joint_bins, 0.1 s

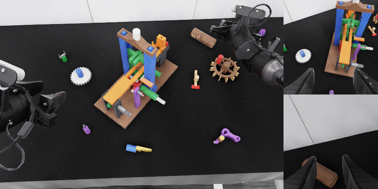R joints 4 105 -68 49 -10 -34, 532 -283 144, 90 -4 -44, -13 -97 -18, 32. L joints -30 50 -62 0 54 0, 233 183 292, 67 -38 -63, -48 -88 2, 50. Camera 2 -3 704, 47 0 -88, -4 -100 -2

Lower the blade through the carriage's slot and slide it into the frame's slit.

126 133 127 136 122 122 81 126 128 129 131 128 125 129
